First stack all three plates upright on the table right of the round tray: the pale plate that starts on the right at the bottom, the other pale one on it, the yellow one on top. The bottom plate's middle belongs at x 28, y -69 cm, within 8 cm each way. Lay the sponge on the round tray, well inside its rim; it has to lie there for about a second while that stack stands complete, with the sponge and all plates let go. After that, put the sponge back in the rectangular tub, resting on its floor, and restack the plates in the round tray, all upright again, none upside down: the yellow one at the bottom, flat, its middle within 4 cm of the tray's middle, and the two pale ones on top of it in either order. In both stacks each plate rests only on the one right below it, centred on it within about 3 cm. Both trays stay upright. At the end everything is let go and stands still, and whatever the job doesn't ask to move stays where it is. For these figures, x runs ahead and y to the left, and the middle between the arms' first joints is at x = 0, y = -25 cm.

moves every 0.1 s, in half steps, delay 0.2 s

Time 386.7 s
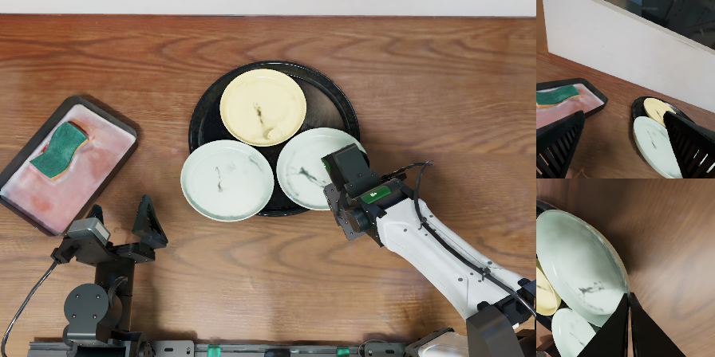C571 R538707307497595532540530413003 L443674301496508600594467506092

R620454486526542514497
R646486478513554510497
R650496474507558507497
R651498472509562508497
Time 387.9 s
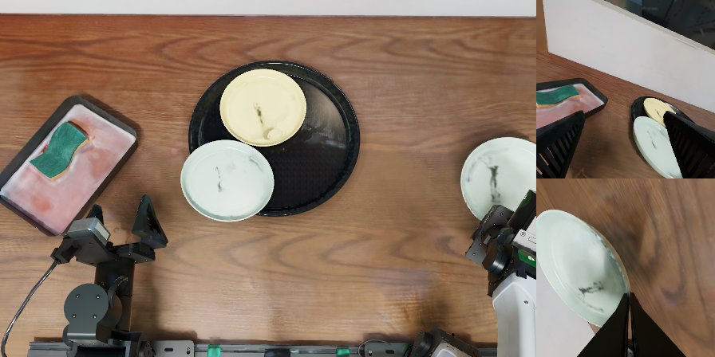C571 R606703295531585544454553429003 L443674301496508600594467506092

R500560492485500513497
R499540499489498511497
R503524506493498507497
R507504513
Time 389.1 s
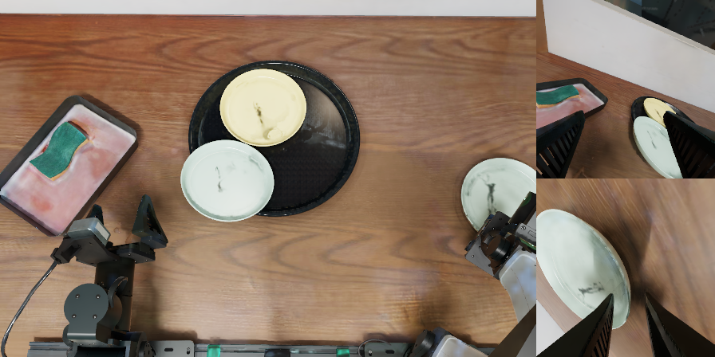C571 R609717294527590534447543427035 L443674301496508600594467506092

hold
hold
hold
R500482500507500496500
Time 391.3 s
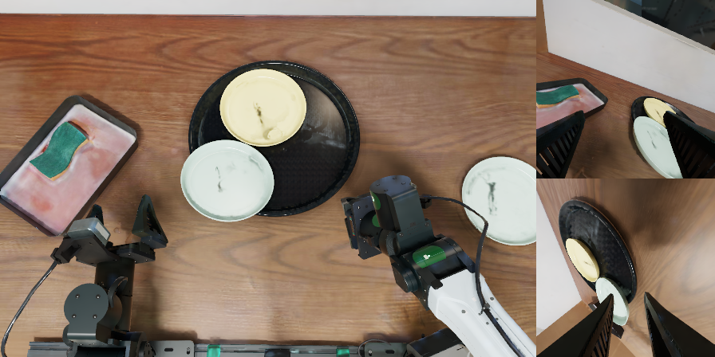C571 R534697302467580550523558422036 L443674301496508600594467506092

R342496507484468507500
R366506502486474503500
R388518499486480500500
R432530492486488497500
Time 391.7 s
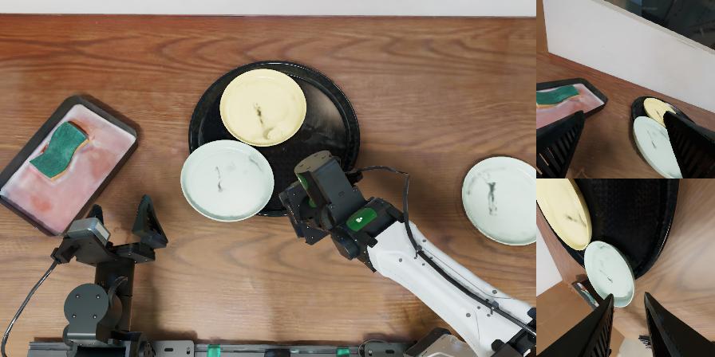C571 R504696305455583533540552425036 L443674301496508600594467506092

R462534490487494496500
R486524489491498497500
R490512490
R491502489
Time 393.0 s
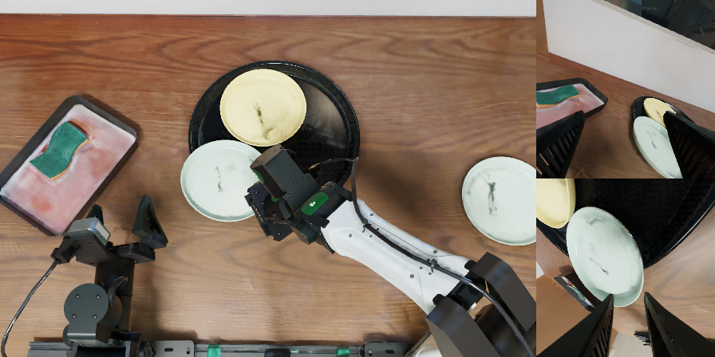C571 R495701304455586525546546424036 L443674301496508600594467506092

hold
R500512500497500497500
R499524499494500494500
R499538496493500493500
R497544494491502494500
R499536496494502494500
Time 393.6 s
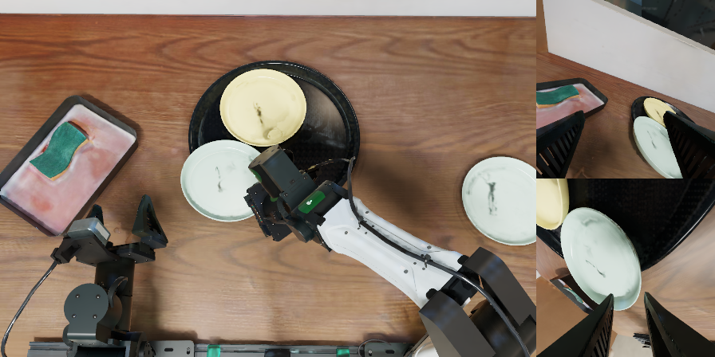C571 R495704304457587523547543423036 L443674301496508600594467506092

R497528497496502496500
R499514501
R499506504
R497498506
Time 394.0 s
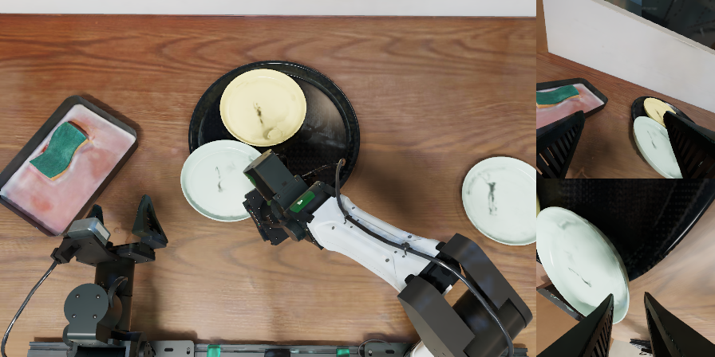C571 R495710303460590519548538421036 L443674301496508600594467506092

R497496506
R497498506
R497498506
R499498504
hold
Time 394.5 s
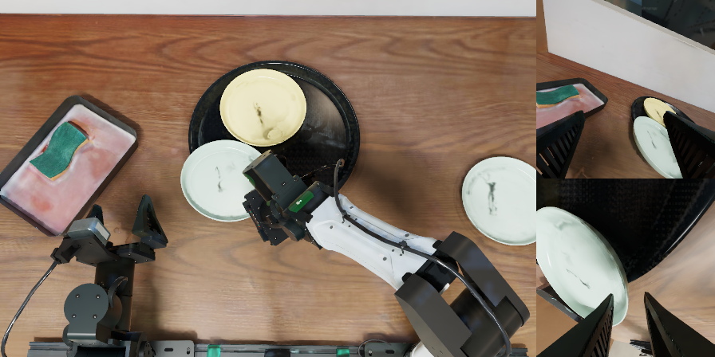C571 R495711303460590519548538420036 L443674301496508600594467506092

hold
R500500503500500500464
R501500501500500500464
R501500501500500500488
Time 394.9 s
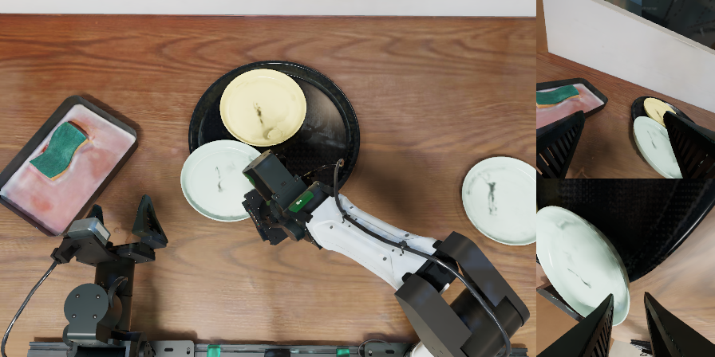C571 R494711303460590519547538421024 L443674301496508600594467506092

hold
hold
hold
hold
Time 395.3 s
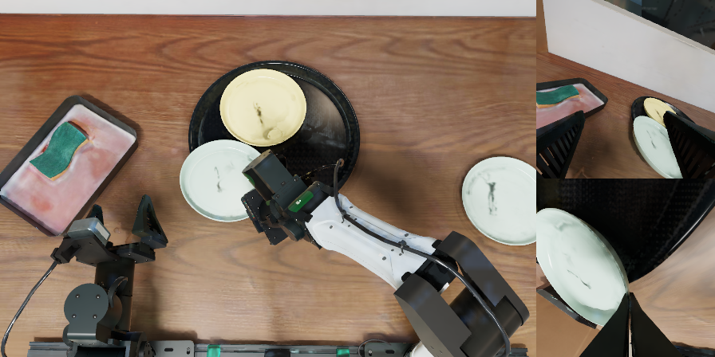C571 R494711303460590519547538421002 L443674301496508600594467506092

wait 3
R500478500506500506499
R500456500510500510499
R525426497517504514499
R551404494521508518499
R603428489520518511499
R644464488516528504499
R670498482513536496499
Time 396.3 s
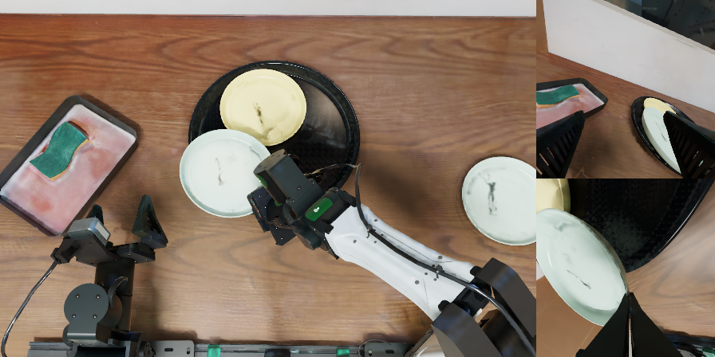C571 R498700303454584528542548423002 L443674301496508600594467506092

R677508480513538493499
R681510482510544487499
R682512480508548483499
R681512479503554480499
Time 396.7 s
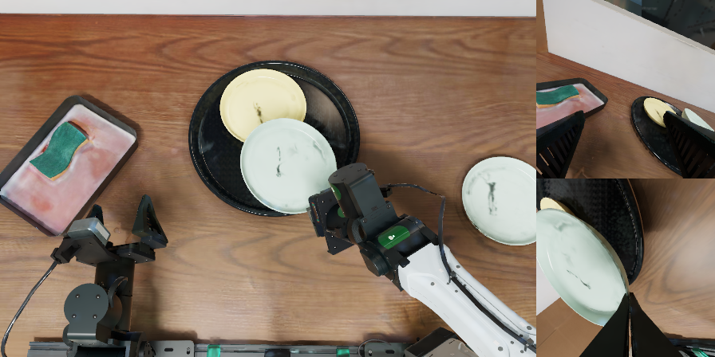C571 R528696301462581544522554419002 L443674301496508600594467506092

R681514479498558479499
R681516479506562480499
R681518476511566480499
R681518470518568479499
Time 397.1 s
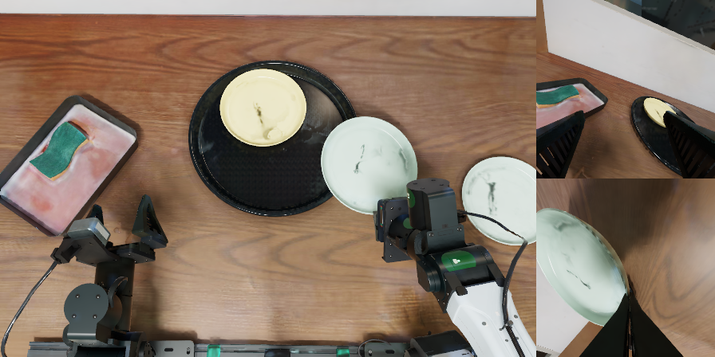C571 R558696300486582555496555416002 L443674301496508600594467506092

R678516473521568476499
R674520469506566480499
R668526463487562487499
R634548469476548496499
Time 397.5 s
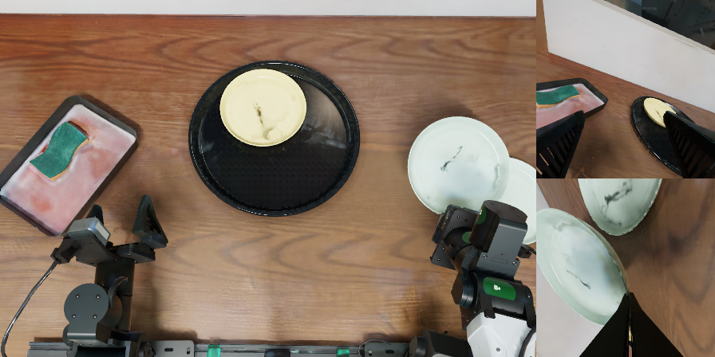C571 R585696299514575564472565430002 L443674301496508600594467506092

R605552479477534500499
R562544491486518500499
R534538494491510497499
R517520497496504496499
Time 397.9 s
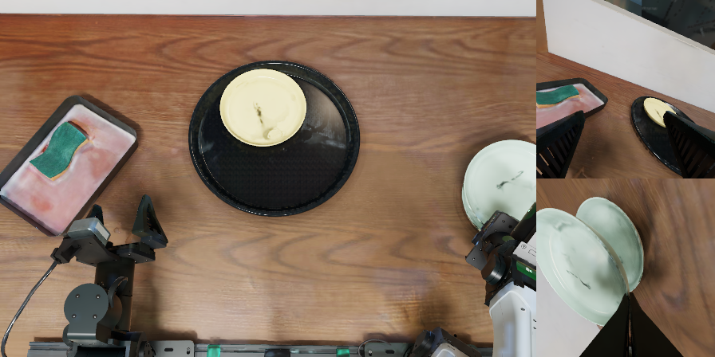C571 R606706295529582549452557433002 L443674301496508600594467506092

R508512491496502496499
R504510487494502497499
R504508487
R504506487
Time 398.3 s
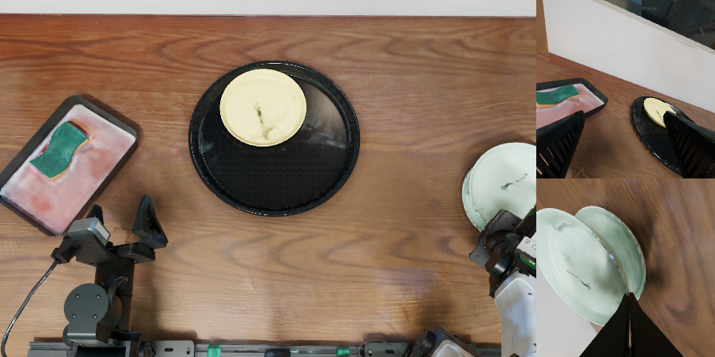C571 R609708296530583548451556433002 L443674301496508600594467506092

R504508487
R503506489
R503506489
R500506492
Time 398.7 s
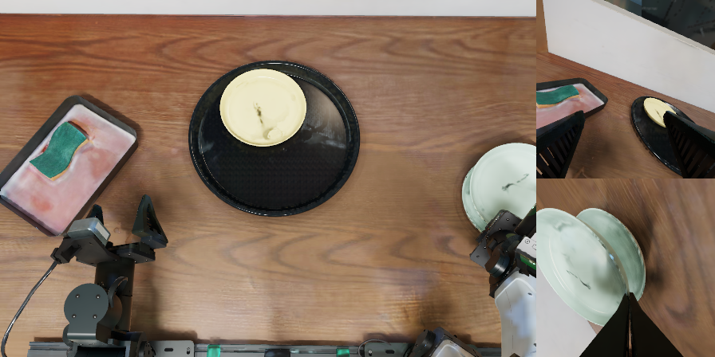C571 R609708296531583547452556433002 L443674301496508600594467506092

R499506493
R497504497
hold
hold
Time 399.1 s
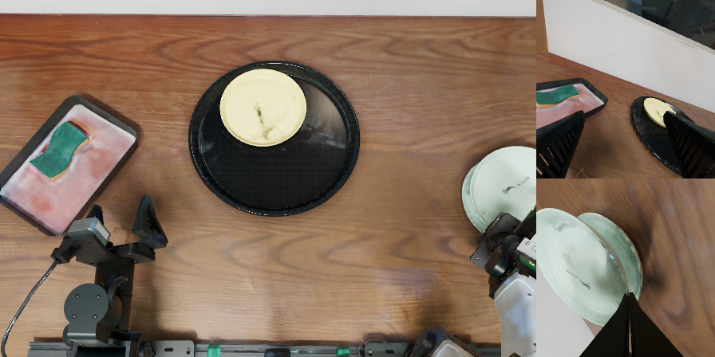C571 R609709294532583546452556432002 L443674301496508600594467506092

hold
R501506501497500503499
R501514501494500506499
R501522504492500509499
R504522507490500510499
R506514511492500509499
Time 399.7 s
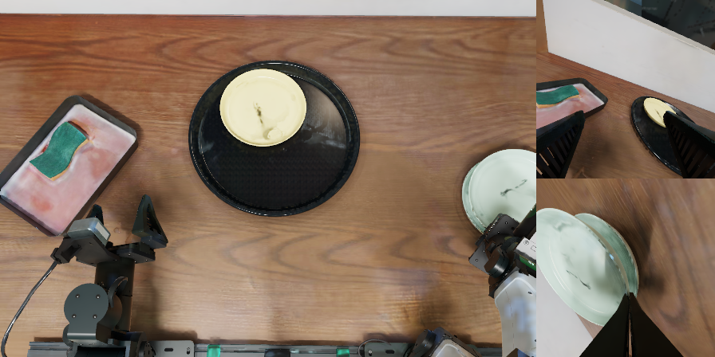C571 R609711293531585543450553431002 L443674301496508600594467506092

R509506517496500507499
R509496517500500503535
R507492516501500501535
R504494513501500501519
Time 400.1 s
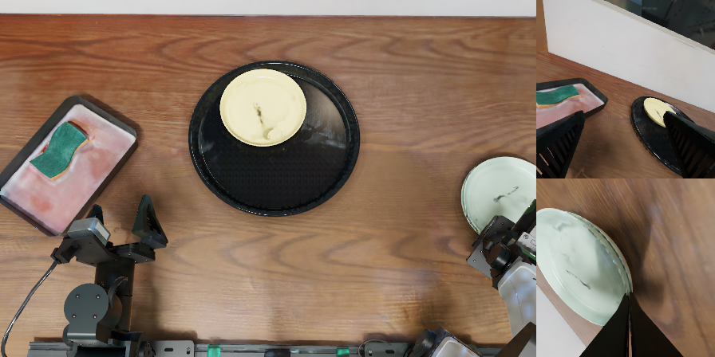C571 R609715293527588538448547428016 L443674301496508600594467506092

R504494513
R506494511
R506494511
R504494510
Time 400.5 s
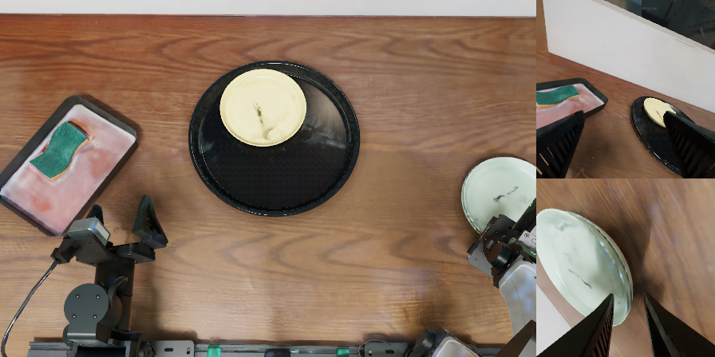C571 R609715293527588538448547428035 L443674301496508600594467506092

R501496507
hold
hold
hold
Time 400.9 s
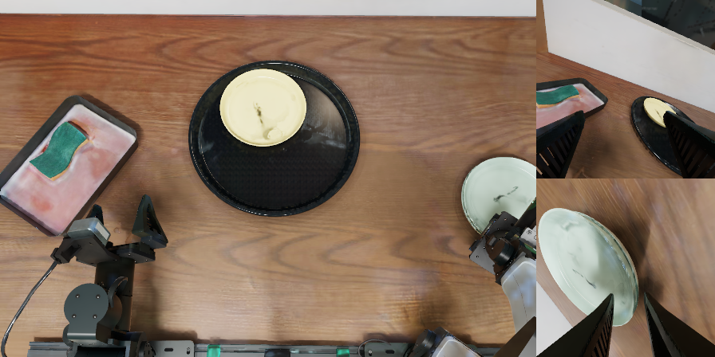C571 R610714294527588538448547429035 L443674301496508600594467506092

hold
R499480501507500496500
R499460501515500490500
R492422509531496480500
R477400511541490473500
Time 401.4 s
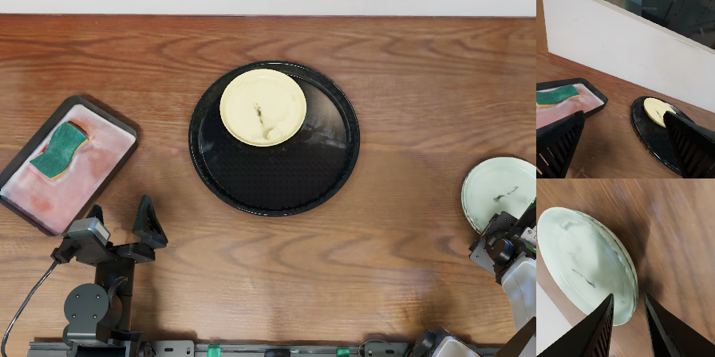C571 R610713295528588540448548429035 L443674301496508600594467506092

R437424522534474480500
R401452535521460487500
R370492546503448497500
R356510552493442501500
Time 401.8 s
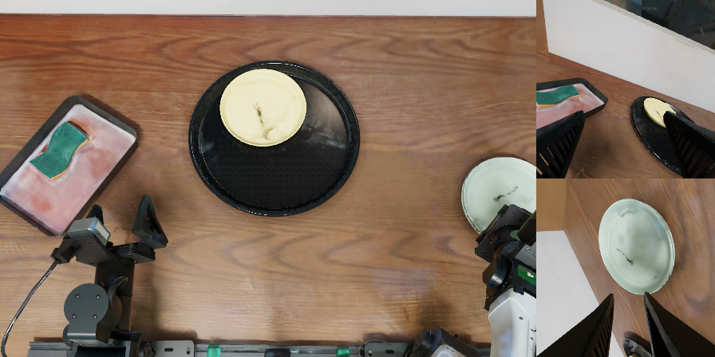C571 R606696300535571560463570439035 L443674301496508600594467506092

R355516556489440503500
R359506563487442502500
R360494570492446500500
R356492572494448500500
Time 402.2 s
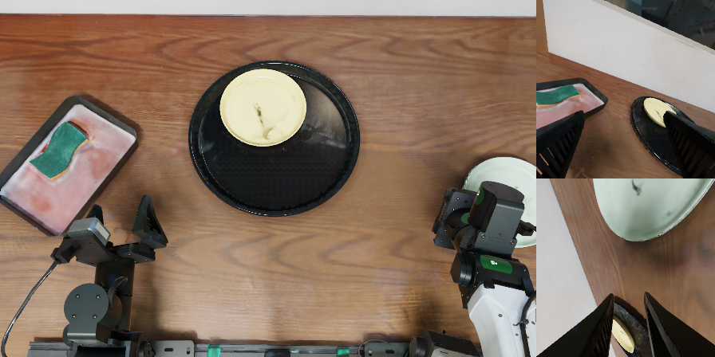C571 R582697309512574566485567427035 L443674301496508600594467506092

R356496569493452499500
R356496572494456497500
R356494572493460496500
R359496569490462496500
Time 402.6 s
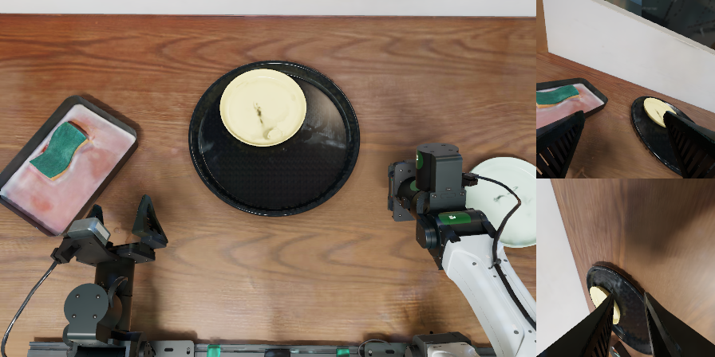C571 R557697321492579561509562422035 L443674301496508600594467506092

R360498567491468494500
R359498569493470496500
R360504565497472497500
R367508563500476497500
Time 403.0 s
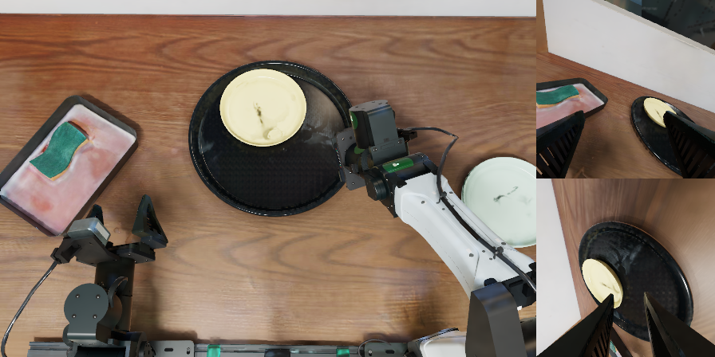C571 R533696333480583553527556422035 L443674301496508600594467506092

R400534545496482496500
R427556529493486493500
R463560512490492493500
R482552502493496493500
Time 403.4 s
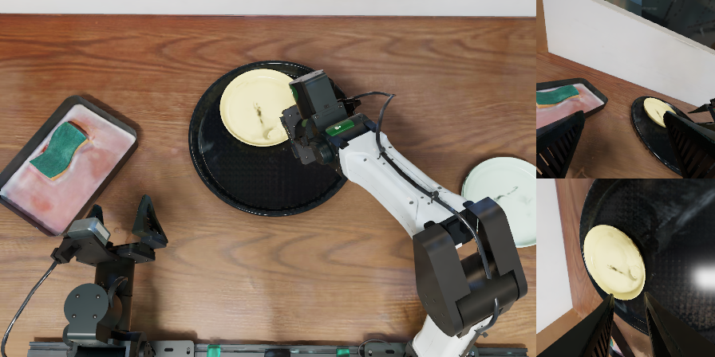C571 R512699344474584548537555425035 L443674301496508600594467506092

R490526499496496496500
R490510499
R490502499
R491504497
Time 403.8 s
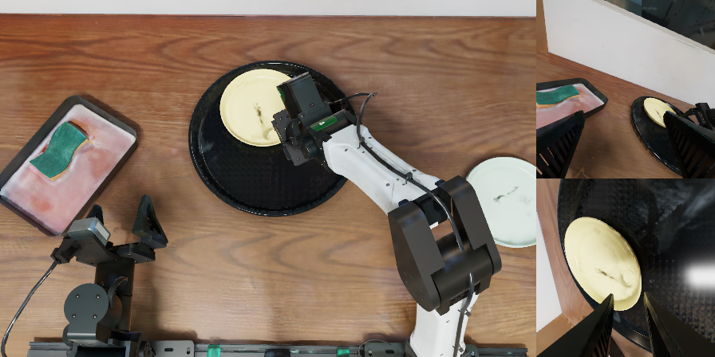C571 R510707345476587544539550423035 L443674301496508600594467506092

R490504496
R491504494
R493506496
R496506496
R499504499
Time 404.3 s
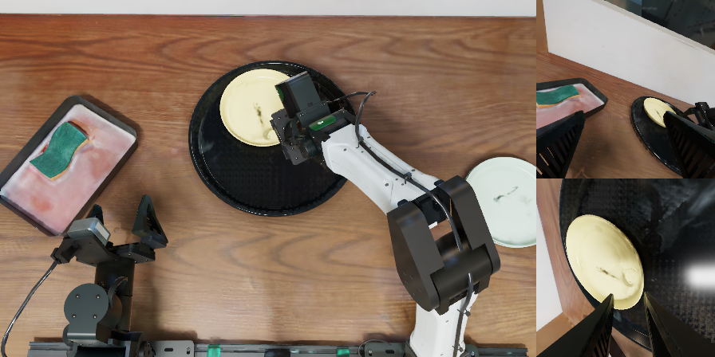C571 R509706345476587544540550423035 L443674301496508600594467506092

hold
hold
hold
R501512501500502497500
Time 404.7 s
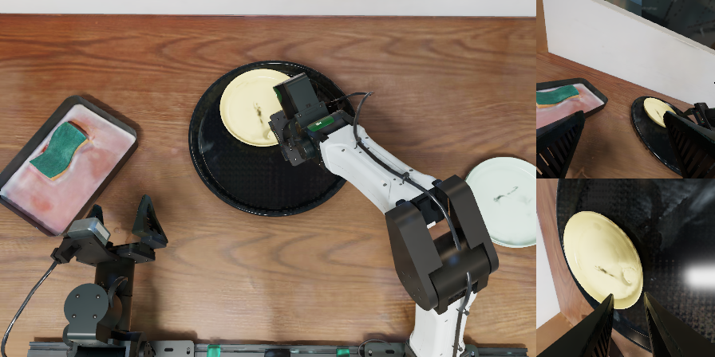C571 R509707345476587543541550423035 L443674301496508600594467506092

R500524500497502497500
R503538500496502496500
R503542503496502493500
R503534503497502494500
R501526504
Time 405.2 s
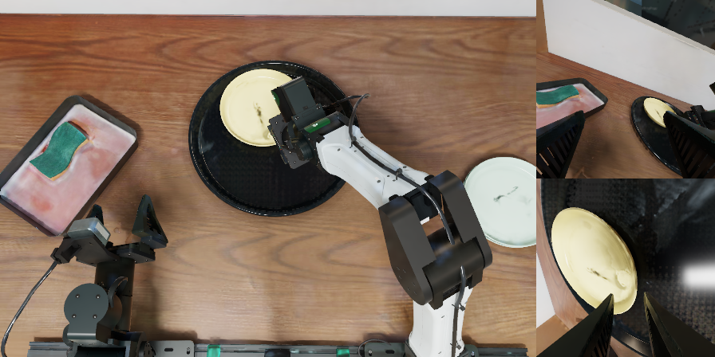C571 R509712344477588541542547422035 L443674301496508600594467506092

R501510507
R501502507
R503500506
R503500506
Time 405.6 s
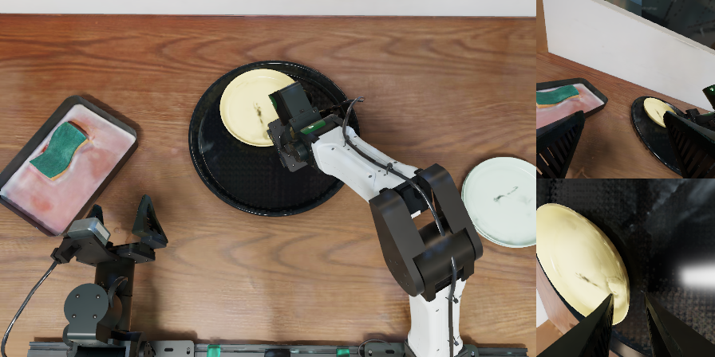C571 R509716344478589539543545421035 L443674301496508600594467506092

R503500506
R503498506
R503500503
hold
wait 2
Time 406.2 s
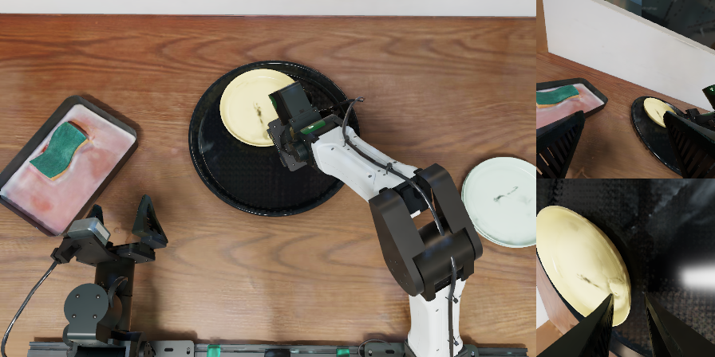C571 R509716344479589540543545422035 L443674301496508600594467506092

hold
R501502499497500500465
R501502499497500500465
R501500499499500499489
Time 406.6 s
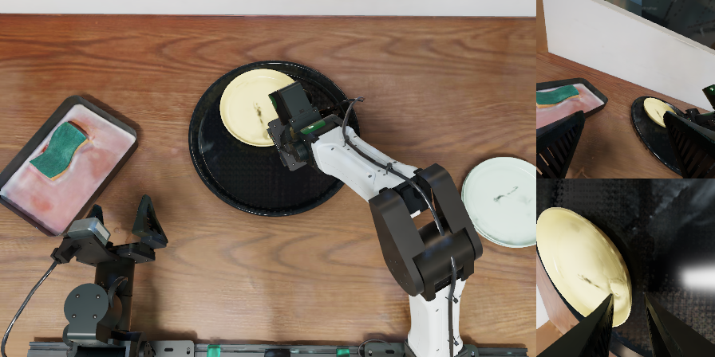C571 R509716345479589540543546422023 L443674301496508600594467506092

hold
hold
hold
hold
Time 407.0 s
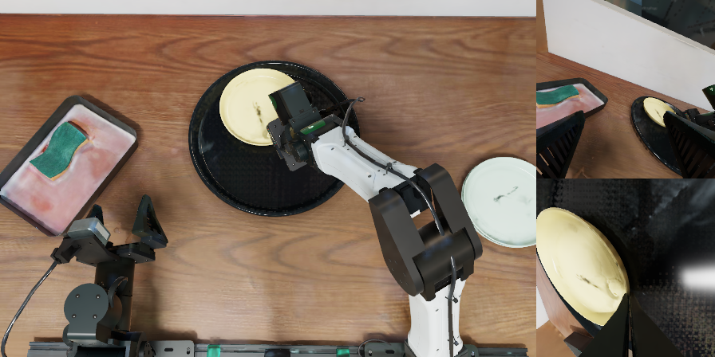C571 R509716344479589540543545422002 L443674301496508600594467506092

hold
hold
hold
R499478501504500504498 L487506510480496506500
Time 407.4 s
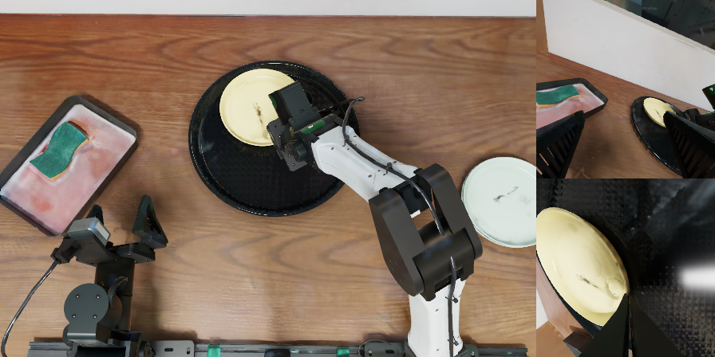C571 R509716344480589540543545421002 L443674301496508600594467506092

R499456501509500506498 L472512520460492512500
R514422494514502508498 L445514539445490527500
R531388486520506511498 L427510554442492539500
R573388463518512510498 L411518570442508553500
R611412447513520507498 L404518580447524560500
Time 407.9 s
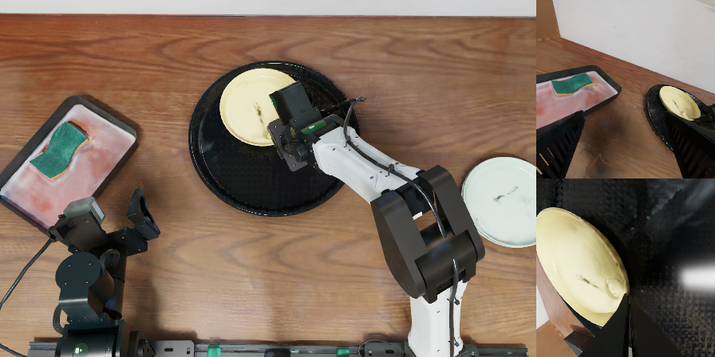C571 R510713343479589541542546422002 L437679305488534593595477521092

R648452433506528503498 L406516581448542556494
R658474425504532501498 L411514581445554547494
R656478421509536503498 L417510578445564533495
R655476423514538503498 L417508581445570522500
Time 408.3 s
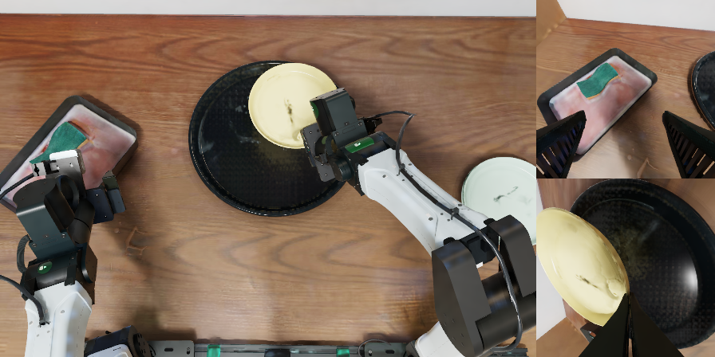C571 R531702332483587547532550419002 L417689318482568571598510515086

R655476423514542503498 L410516588458574512500
R655480423513546501498 L402522597470574507500
R654484421508552500498 L420542578484558502500
R654490416504554499498 L442556561493542499500
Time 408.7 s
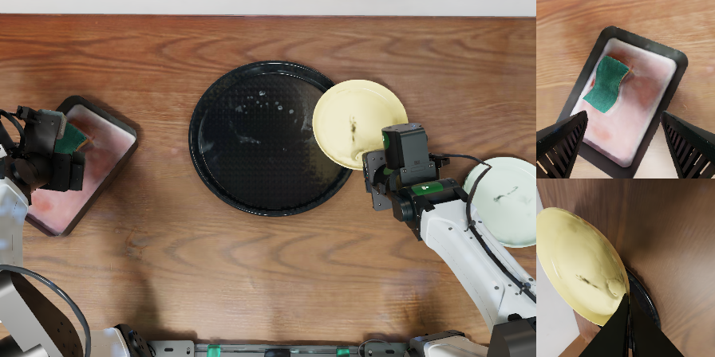C571 R554699321493584553515554417002 L404694328497587549598512485085

R654494416506560500498 L475550534496526496500
R652496414507562499499 L489538520497516494500
R646498414506566500498 L496514510500508494500
R644500414504566499498 L496500510503506494500
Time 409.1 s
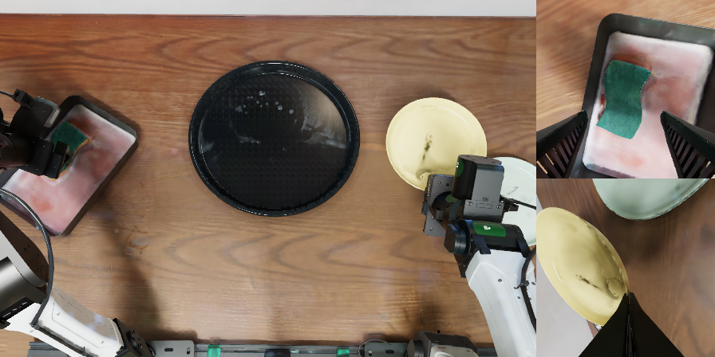C571 R581697309511583554487556418002 L395704336507591540593508465085

R615520428500556500498 L496494507504504496500
R589542439497544503498 L496496507
R549554461496526504499 L494498506
R521556473496514504499 L496498504
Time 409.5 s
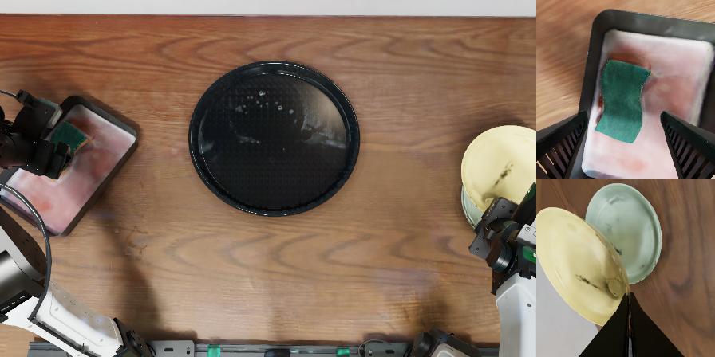C571 R605697297531582548459557428002 L395706337509592539592507463085

R501538484497504503499 L496500504
R500522486
R501512490
R501510490
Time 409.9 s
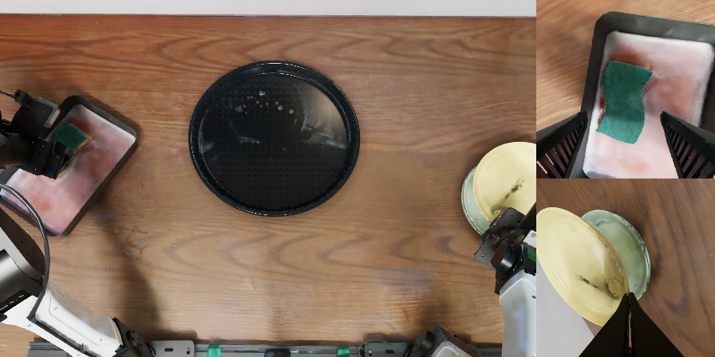C571 R609703295533584543453554430002 L395705337510591540592507462085

R499510490
R499510490
R499508493
hold
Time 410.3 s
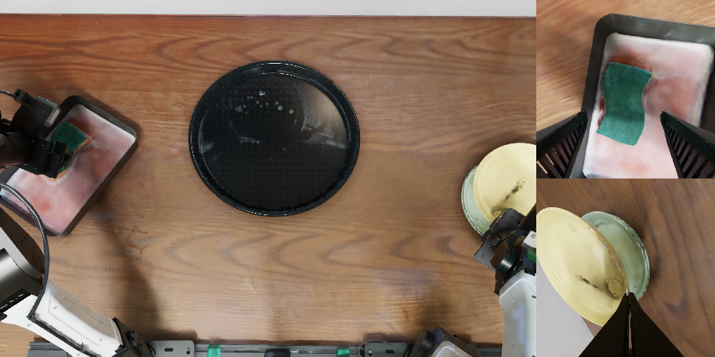C571 R609704294533584543453554430002 L395705338511591541592506462085

hold
R500496500
R499496501
hold
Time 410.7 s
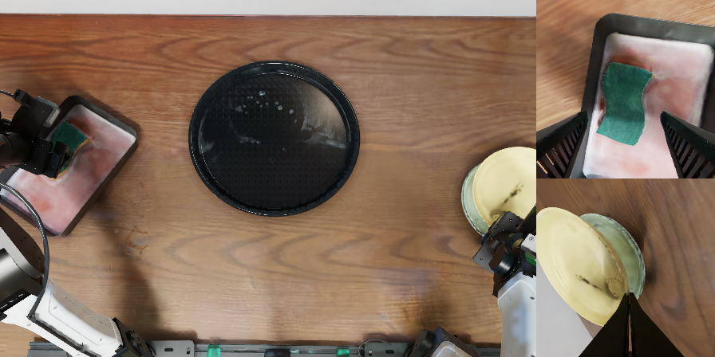C571 R609705293533584542452554430002 L395705338511591541592506462085

hold
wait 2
R499510501496500504499 L500512500497500500500
R499520501492500509499 L500524500496500499500
R500532500486500511499 L500540497493502496500
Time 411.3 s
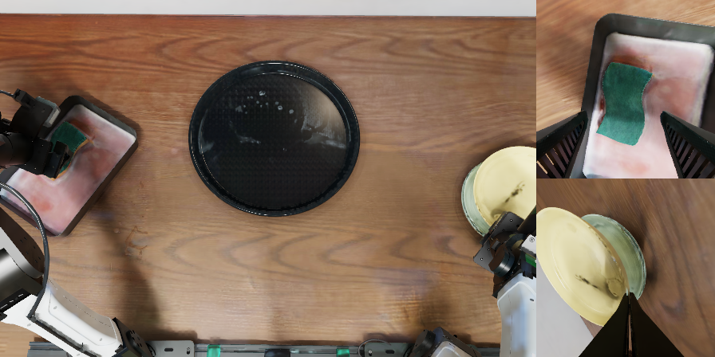C571 R609705293533584543452554431002 L395706338511591541592506462085

R501534501485500513499 L499548499490504496500
R506524506487502510499 L497548500490506496500
R509514511490502507499 L497546500493506496500
R509504511493502504534 L499536499494506497500
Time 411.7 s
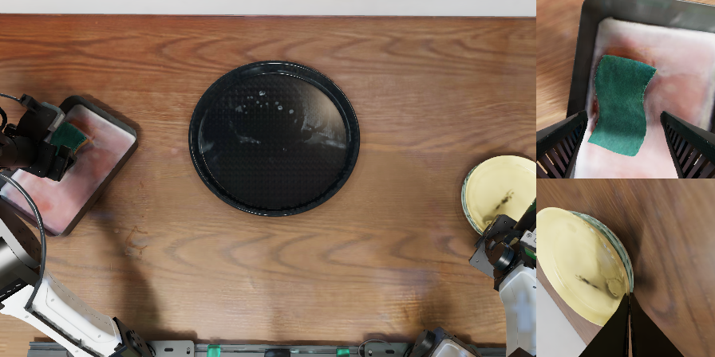C571 R608712292527589535449545426002 L395713337514592535592501461085

R507500510496502501534 L500526500497504497500
R506496508499502501520 L500512503
R507496507 L500504503
R507494507
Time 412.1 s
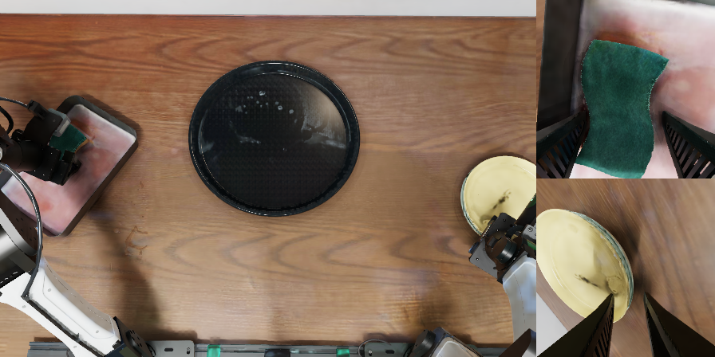C571 R608713292526590534449543425035 L395719337516593532591498459085

R506494508
R506496506
hold
hold
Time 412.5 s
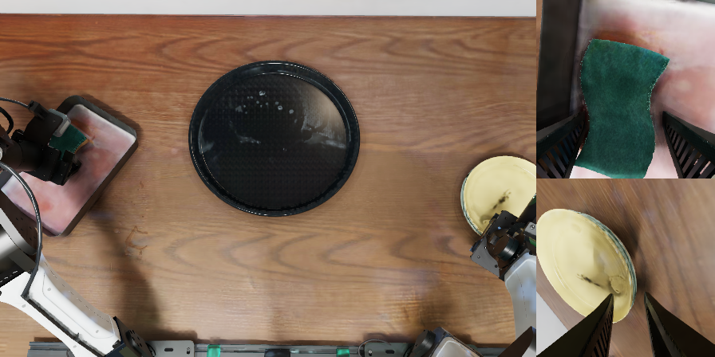C571 R609712293526591533449542425036 L395719337517593532591498459085

hold
hold
hold
L500500500499500501495
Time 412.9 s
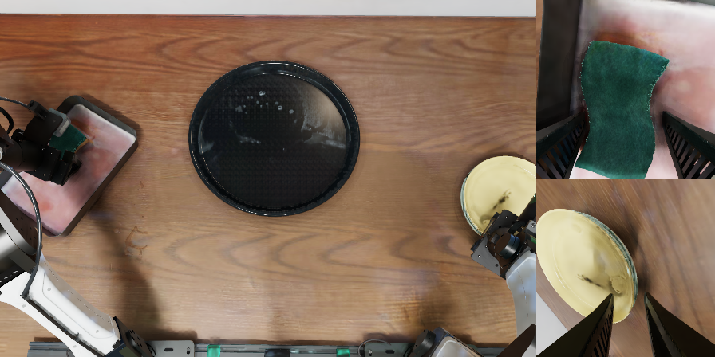C571 R609712293526591533448542425036 L395719337517593532591498458085

L501500499499500501495
L500500500499500501492
L500500500499500501492
L500500500500500500492
L501500499500500500492
